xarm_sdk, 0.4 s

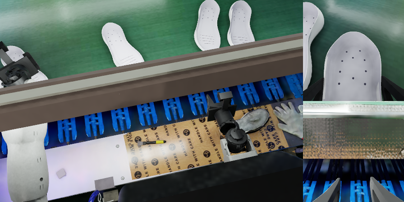R 446 -247 -65, 92 -2 -38, -1 -100 2, 39. L 666 441 45, 73 35 -58, 43 -90 -1, 77. Camera 165 56 793, 34 -7 -94, -20 -98 0
right.set_servo_cartesian([446.4, -246.8, -64.8, 177.5, -67.4, 1.7])
right.set_gripper_position(371)
left.set_servo_cartesian([666.1, 440.9, 44.8, -179.5, -54.4, 25.1])
left.set_gripper_position(723)

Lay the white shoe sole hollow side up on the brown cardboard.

right.set_gripper_position(340)
left.set_servo_cartesian([584.4, 395.0, 65.9, -179.9, -54.8, 12.9])
left.set_gripper_position(621)
